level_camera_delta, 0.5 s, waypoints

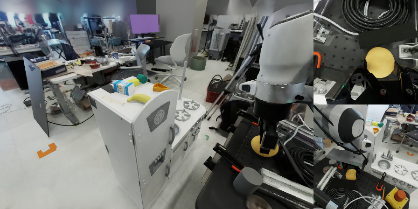R 346 333 262, 22 97 -15, -51 -2 -86, 57. Camera 373, 1 57 82, 100 -1 0

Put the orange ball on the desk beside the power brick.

R496503511502499501459
